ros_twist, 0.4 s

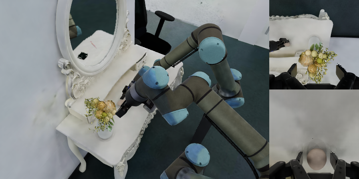R 549 124 20, 36 35 -87, -70 71 0, 64. L 370 369 407, 47 0 -88, -2 100 -1, 87. Camera 60 790 1158, 33 -55 -77, -85 -52 1

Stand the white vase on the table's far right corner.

right_twist: {linear: {x: -0.070, y: 0.026, z: 0.114}, angular: {x: 0.16, y: -0.18, z: -0.02}}
right_gripper: {position: 0.072}
left_twist: {linear: {x: 0.000, y: 0.000, z: 0.000}, angular: {x: 0.00, y: 0.00, z: 0.00}}
left_gripper: {position: 0.087}
